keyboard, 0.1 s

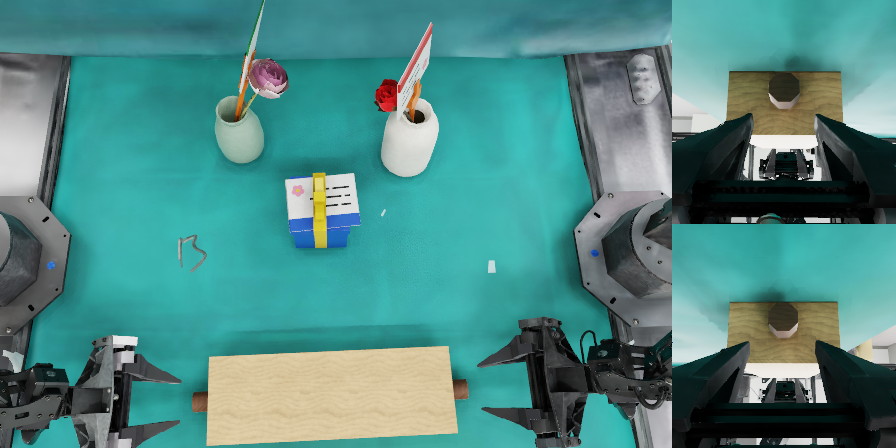R 215 764 44, -71 71 -3, 4 0 -100, 50. L -203 764 25, 71 70 3, -4 0 100, 44. Camera 827, 1 94 33, 100 -2 0

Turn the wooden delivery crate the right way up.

R> a9 f8 s1 L> d8 f9 w1 z6
